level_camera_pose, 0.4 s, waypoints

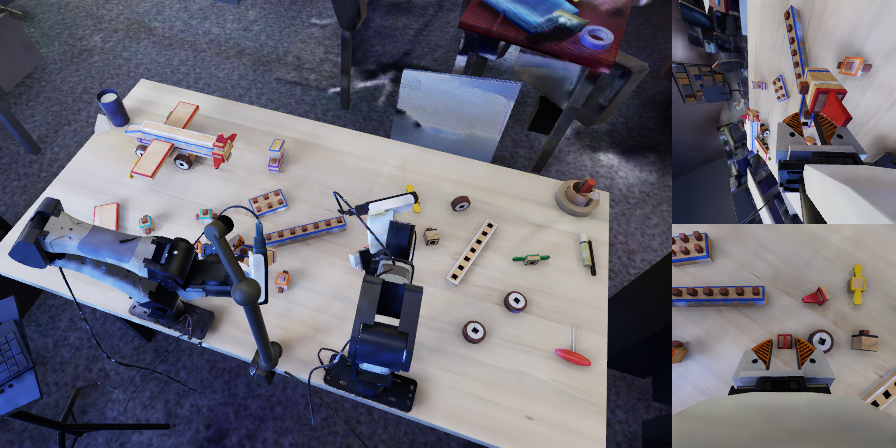R 95 1015 550, -18 77 61, 96 0 29, 47. L -232 925 511, 27 63 73, -5 76 -64, 31. Camera 1037, 0 85 53, 100 0 0
R524754388482577561596500529047 L442731378527563573495576436031

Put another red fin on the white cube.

R524754388483577562596499528046 L442731378527563573495576435000
